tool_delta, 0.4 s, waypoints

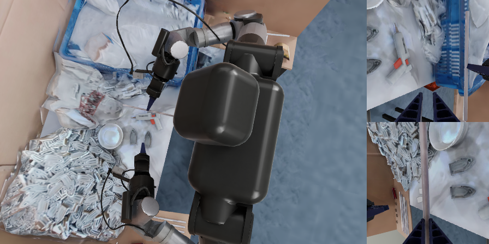R -144 1063 234, -47 56 -68, 13 81 57, 7. L -162 1062 81, -14 52 84, 12 -84 54, 13. Camera 1252, 0 99 16, 100 0 0

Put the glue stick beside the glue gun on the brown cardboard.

R501468493529501509493 L516577559474499492499
